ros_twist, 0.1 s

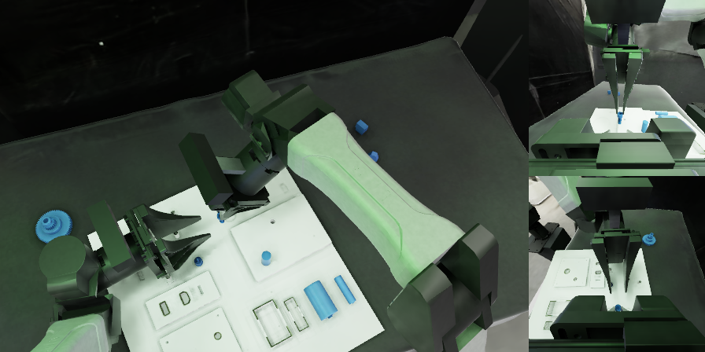R 412 -18 124, -9 70 -71, 99 13 0, 10. L 407 30 97, 21 -98 -1, -98 -21 2, 32. Camera 166 9 772, 40 -15 -90, -32 -95 1

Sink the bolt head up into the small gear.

right_twist: {linear: {x: 0.000, y: 0.000, z: 0.000}, angular: {x: 0.00, y: 0.00, z: 0.00}}
right_gripper: {position: 0.005}
left_twist: {linear: {x: 0.000, y: 0.000, z: 0.000}, angular: {x: 0.00, y: 0.00, z: 0.00}}
left_gripper: {position: 0.032}
